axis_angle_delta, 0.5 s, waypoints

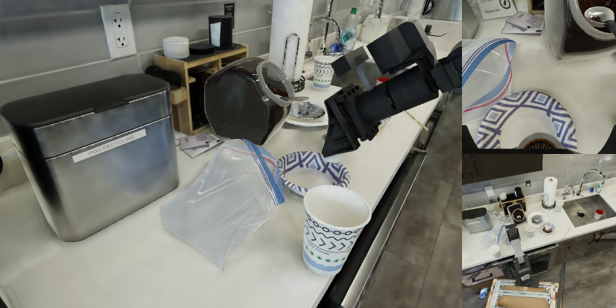R 347 157 91, 68 31 -66, 41 -91 0, 47. Camera 1 567 384, 75 -39 -53, -46 -89 1

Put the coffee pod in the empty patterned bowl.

position: 0.9 1.4 -1.2; rotation: 0.03 -0.56 0.83 1.6; gripper: 4.2
